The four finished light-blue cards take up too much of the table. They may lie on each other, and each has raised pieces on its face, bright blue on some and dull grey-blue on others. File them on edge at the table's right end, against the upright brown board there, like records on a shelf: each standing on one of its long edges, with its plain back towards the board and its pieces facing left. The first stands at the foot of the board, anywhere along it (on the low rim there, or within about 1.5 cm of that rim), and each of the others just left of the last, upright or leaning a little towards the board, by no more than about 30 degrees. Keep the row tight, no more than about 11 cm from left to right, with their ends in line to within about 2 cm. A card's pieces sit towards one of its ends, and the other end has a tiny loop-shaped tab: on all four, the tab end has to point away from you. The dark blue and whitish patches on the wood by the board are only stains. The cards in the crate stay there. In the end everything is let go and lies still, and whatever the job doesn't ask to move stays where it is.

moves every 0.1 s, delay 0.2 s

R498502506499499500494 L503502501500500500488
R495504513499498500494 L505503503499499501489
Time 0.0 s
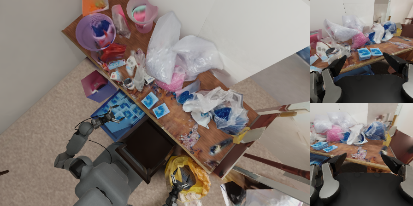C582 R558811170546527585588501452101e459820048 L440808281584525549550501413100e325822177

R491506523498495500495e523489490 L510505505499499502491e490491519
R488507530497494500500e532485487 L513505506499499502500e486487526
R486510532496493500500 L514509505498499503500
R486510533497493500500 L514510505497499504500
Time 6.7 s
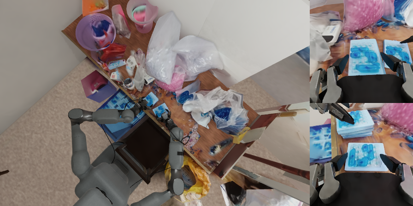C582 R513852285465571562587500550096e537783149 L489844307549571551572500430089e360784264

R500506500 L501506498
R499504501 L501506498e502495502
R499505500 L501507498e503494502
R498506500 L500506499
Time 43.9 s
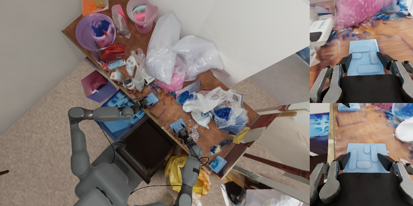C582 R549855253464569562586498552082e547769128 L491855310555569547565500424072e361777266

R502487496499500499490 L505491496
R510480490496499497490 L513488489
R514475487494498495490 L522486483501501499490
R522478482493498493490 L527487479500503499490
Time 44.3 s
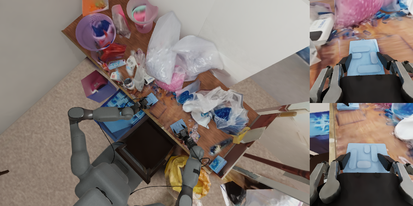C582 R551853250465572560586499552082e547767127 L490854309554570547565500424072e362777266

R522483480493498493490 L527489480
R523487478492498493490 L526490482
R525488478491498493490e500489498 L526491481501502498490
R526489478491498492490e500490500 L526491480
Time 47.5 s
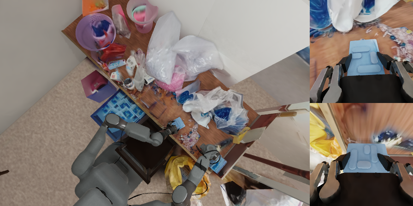C582 R621842183538586466568499574082e541744144 L552852254560571537553501415072e421790258

R505503495 L505501497
R505503495 L506500496
R506502495e499498502 L506501496
R505502496e498497503 L506500497
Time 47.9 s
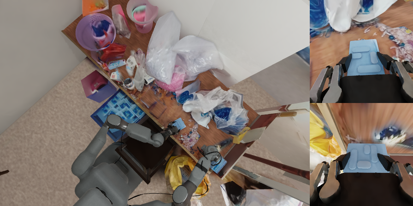C582 R624843181538586466568499573082e541745144 L553854253560571538553501415072e423791256

R504499497 L504499498
R501498500 L503499499
R500499502 L502499499
R499499502 L502499499
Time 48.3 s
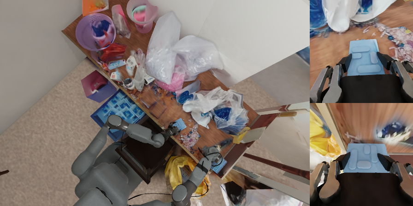C582 R625844179538586466568500573082e541745144 L555854252560571538553501415072e424791256

R499500502 L502499499
R499500502 L502499499
hold
hold
hold
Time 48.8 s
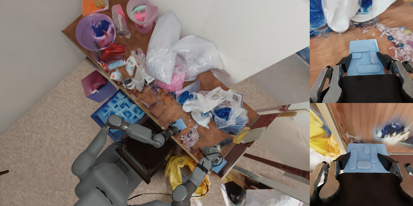C582 R625844179538586466568499574082e541745144 L555854252560571538553501415072e424791255

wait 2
R501502499
R502504498
R503506497
R503506497
R503505497
R503504497
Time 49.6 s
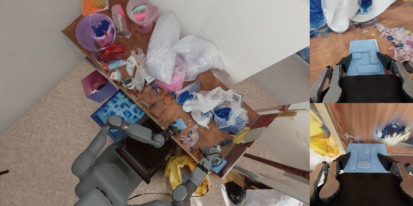C582 R626845179538586466568499574082e541746144 L555854252560570538553501415072e424791255

R504503496
R504502496
R504501495
R500500500
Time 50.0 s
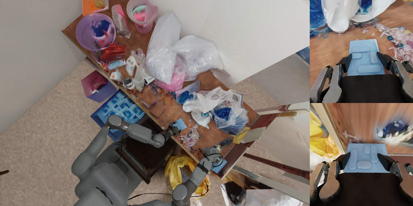C582 R627846178537586466567499574082e541747145 L555854252560570538553501415072e424791255

hold
hold
hold
hold
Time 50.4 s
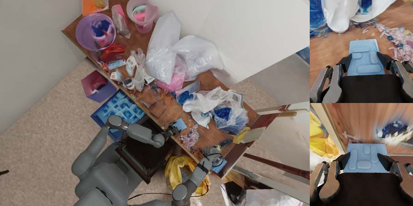C582 R627846178538586467567499574082e541747145 L555854252560570538553501415072e424791255

R500500499500499500514 L500499500500500500522
R501500499500499500513 L500499500500500500522
R496496504500500500512 L498494500500500500520
R491493509 L497489500500500500507
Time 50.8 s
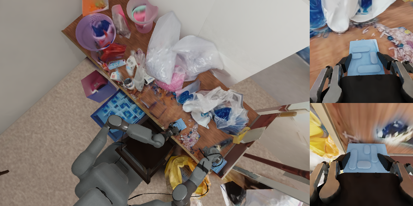C582 R627846178538586467567499574086e541747145 L555854252560570538553501415080e424791256

R483491518503500502500 L490483505
R476492524505500505500 L484481509
R474494527507501506500 L480482513500500499500
R473496528509501507500 L479485512
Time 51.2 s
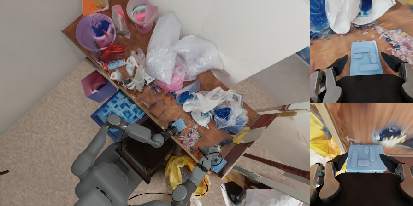C582 R623844182536588468568499573094e541744145 L553850253560570538553500415093e422790257

R472498527510502508500 L477488514
R474499526510502508500 L478489513501500499500
R474500526511502508500 L478490514
R473501526511502509500 L477491514
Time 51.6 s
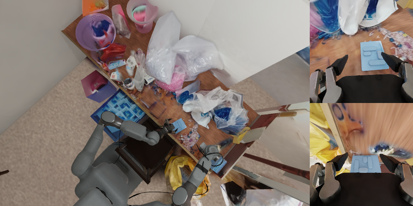C582 R612842192526594478570497571094e541741143 L545844258561570538553500415093e413787262

R473501526512502509500 L476491515
R473501528512502509500 L477491515500500499500
R473502527512502509500e503500491 L477492514
R473502527512502509500 L476492515501501499500
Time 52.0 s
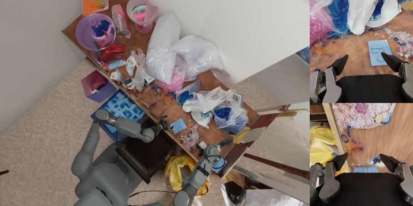C582 R601843203513599492573496568094e542741139 L536840264562569538553500415093e403785265

R473502525512502509500 L476492515
R473502526512502510500 L476493515501500499500
R472504526512502510500 L477492514
R473504526512502510500 L477492515
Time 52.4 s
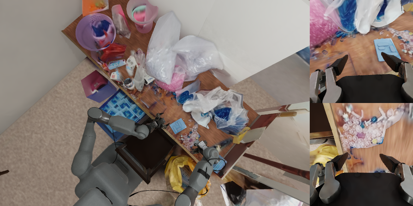C582 R590843213499600509576495564094e544742135 L526837269563567539552500415093e391782268

R473503526512502510500 L476492516500500499500
R473503527513502510500 L476493516
R472503526512503509500 L476494515
R472504525512503509500 L477494515501500499500
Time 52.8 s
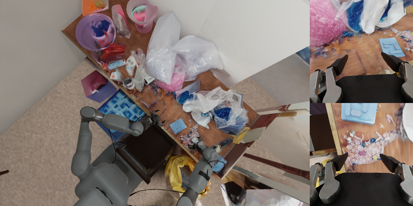C582 R580844223486596526579495561094e545746132 L517834275564566539552500415093e380779268

R470504526512502509500e504521489 L476493516
R471504525511501509500e504524490 L475494515
R471504526511501509500 L476495515
R471503527511502509500 L477494516501500499500
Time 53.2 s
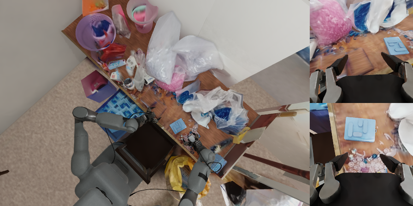C582 R569846233476588541582496556094e547753127 L508832281565565539552500415093e369777268

R483503515506501505500 L485496510
R485503513505501504500 L486498508e485490498
R485500516506501504500 L486499507e485489497
R481503515505500505500 L483499512
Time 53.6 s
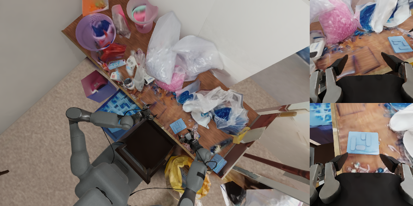C582 R561847241468580552584498554094e548759126 L501830286566564540552500415093e360774266

R488502510503500503500 L489500506
R491502509503500501500e500510498 L492502504
R493502508503501501500e500510497 L492504503
R491504507503501502500 L491505505
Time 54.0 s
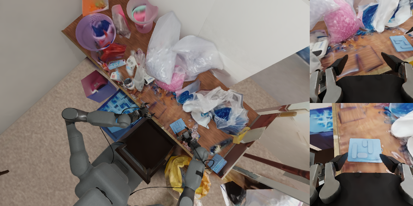C582 R555849246465575556585499553094e548763127 L497829289566564540552500415093e356771265

R493503506 L492505504
R494502505502500502500 L493505503500499500500
R493501506 L493505503
R494503506502500501500 L492506502
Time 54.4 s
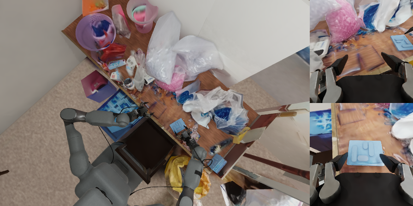C582 R553850248464573558585500552094e547766126 L495829290566564540552500415093e354770264

R495501506 L493505502e495493499
R496500503 L495504501e497494499
R498499502 L497502500
R498498502 L498502500
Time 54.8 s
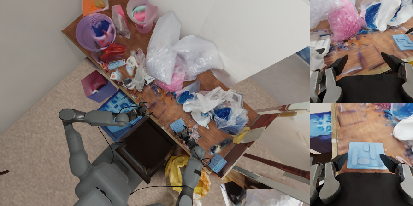C582 R551851250464572560585500552094e547767127 L493830291566564541553500415093e352770264

R499498502 L498502500
R499498501 L498502500
hold
hold
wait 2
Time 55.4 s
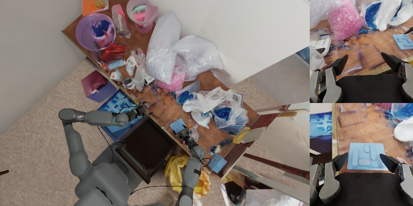C582 R551851250463571560585500552094e547767127 L492830291565564540553500415093e352769264

R499501503
R497503505501501500500
R498503504
R497506500
R499507501
R499509501
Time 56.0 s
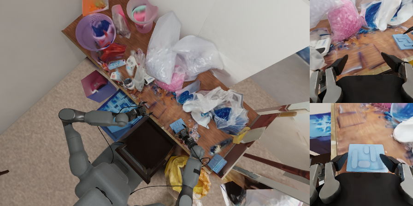C582 R550852252464571561586499552094e547768127 L492830291565564540553500415093e352769264

R500509500
R501506499
R501506499
R500506500
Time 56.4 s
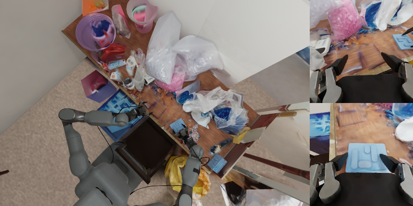C582 R550854252464570561586499552094e547769128 L492830291565564540553500415093e352769264

R500508499
R500508499
R501508499
R500500500
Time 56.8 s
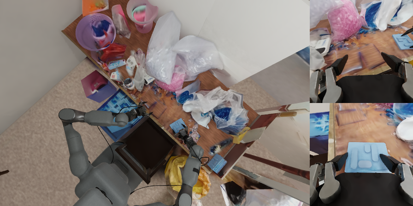C582 R550855252464570561586499552094e547770128 L492830291565564540553500415093e352769264

R500500500500500500500
hold
hold
R501502499
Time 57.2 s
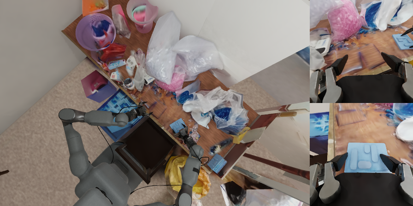C582 R549855253464570562585499552095e547770128 L492830291565564540553500415093e352769264

R501501499
R501501499500500500460
R501501500500500500460
R501501499500500500460
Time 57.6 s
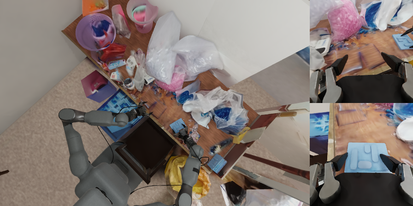C582 R549855253463570562585499552091e547770128 L492830291565564540553500415093e352769264

R500502499499500500460
R500501499499500500460
R500500499499500500460
R501493497
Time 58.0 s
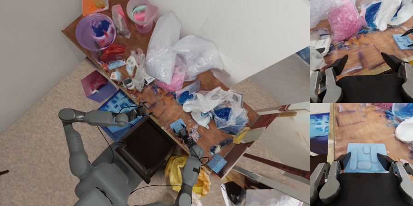C582 R550855253463569562585499552080e547770128 L492830291565564540553500415093e352769264

R502487497499500499490
R509480490496499496490
R514476485493497494490
R520477481492497493490
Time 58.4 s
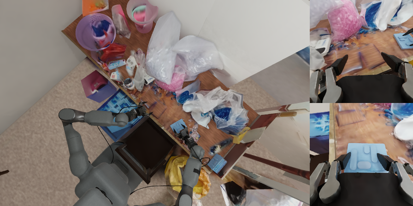C582 R551853251465572560586499552080e547767127 L492830291565564540553500415093e352769264

R523483480492498493490
R525488477491498492490
R526489476490498491490
R525490477489498491490e499488502
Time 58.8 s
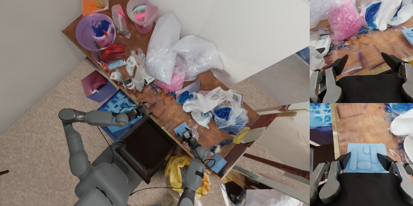C582 R559847242470582549583497555080e548759127 L492830291565564540553500415093e352769264

R524491478489497491490e499490505
R523490480490497492490
R524491479489498491490
R525493477488498491490
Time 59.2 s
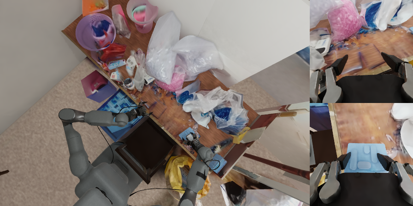C582 R570845232481592534581495559080e547754128 L492830291565564540553500415093e352769264

R524493476488497491490
R526493476488497490490
R526494476488497490490
R524495477488497490490
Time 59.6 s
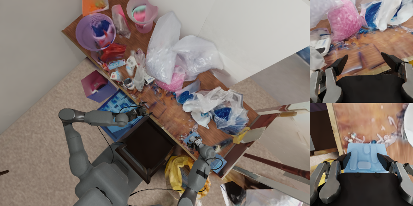C582 R580843222493598517578495563080e546748132 L492830291565564540553500415093e352769264

R525495476488498490490
R525495476488498491490
R525495476488497491490
R525496476488497491490
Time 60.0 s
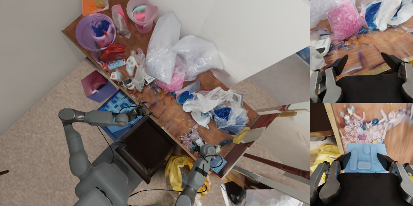C582 R591842212507600500575495566080e544744136 L492830291565564540553500415093e352769264

R524496475488497491490
R524497475489498491490
R524497475489498492490
R524498476489498492490
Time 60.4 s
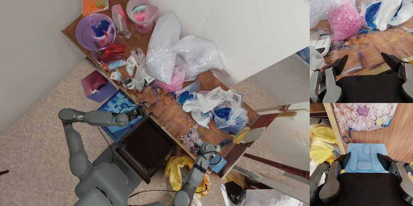C582 R602841202521596484571496570080e542742141 L492830291565564540553500415093e352769264

R524499476490498492490
R522502477492498494490
R519502481493498495490e497499508
R515502485494499496490e496498509
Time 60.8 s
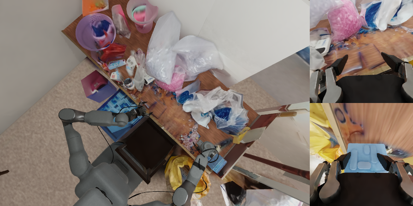C582 R612840192533590471569498572080e541742144 L492831291565564540553500415093e352769264

R508500492497499498490
R507501493
R507502493
R507503493499500500490
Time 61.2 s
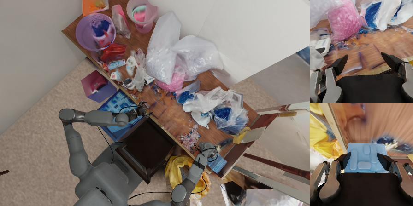C582 R617842187537586466568499574080e540743146 L492831291565564540553500415093e352769264

R506502494
R504502496
R505501496e498496503
R505502495e498496503
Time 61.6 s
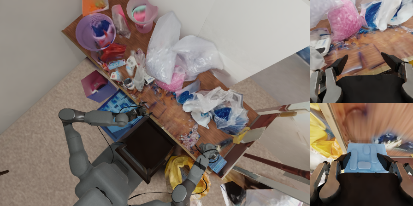C582 R620843184538586465568500574080e540744145 L492831291565564540553500415093e352769264

R506499494
R503498498
R501499500
hold
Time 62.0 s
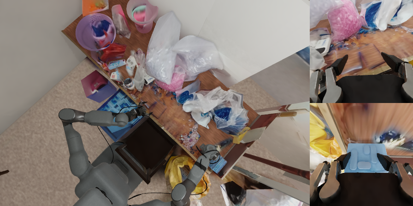C582 R621844182538586465568500574080e540744146 L492831291565564540553500415093e352769264

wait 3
R501500500
R503502499
R503504499
R503505499
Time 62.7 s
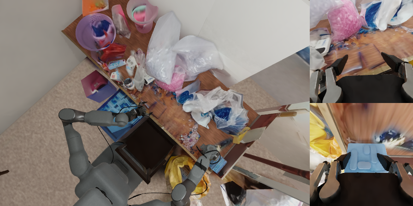C582 R622844182538586466568500574080e540744146 L492831291565564540553500415093e352769264

R503504499
R503503499
R503502498
R503502497
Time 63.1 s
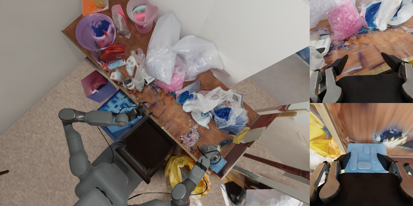C582 R623845181538586465568500574080e540745146 L492831291565564540553500415093e352769264

R504501496e499497502
R504501495e499497502
R500500500500500500490
hold
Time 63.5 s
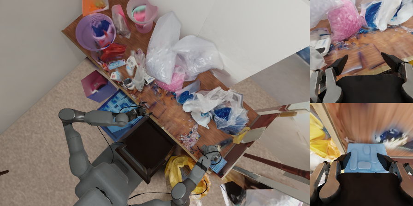C582 R624846181537587466567500574080e540746147 L492831291565564540553500415093e352769264

hold
hold
R500500500500500500515
R500500499500500500515
R497495503500500500514
